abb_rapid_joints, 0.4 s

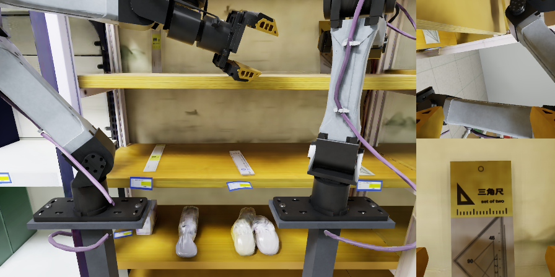R joints -35 85 57 36 -33 5, 419 -419 365, 99 -4 12, -4 -100 -1, 92. L joints -72 56 49 -10 4 -74, 97 -107 316, 23 -93 -28, -18 -32 93, 67. Camera -413 2 293, 96 0 -29, 0 -100 0
T_ROB_R: MoveAbsJ [-35.4,84.8,57.0,36.2,-33.1,5.3], vmax, fine, tool0;
T_ROB_R: g_MoveTo 91.9;
T_ROB_L: MoveAbsJ [-72.1,55.5,49.2,-9.8,3.8,-74.1], vmax, fine, tool0;
T_ROB_L: g_MoveTo 67.5;

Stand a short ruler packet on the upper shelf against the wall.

T_ROB_R: MoveAbsJ [-39.9,78.1,53.1,33.3,-39.4,5.7], vmax, fine, tool0;
T_ROB_R: g_MoveTo 93.0;
T_ROB_L: MoveAbsJ [-84.5,59.6,44.4,-10.5,-23.0,-73.9], vmax, fine, tool0;
T_ROB_L: g_MoveTo 59.9;
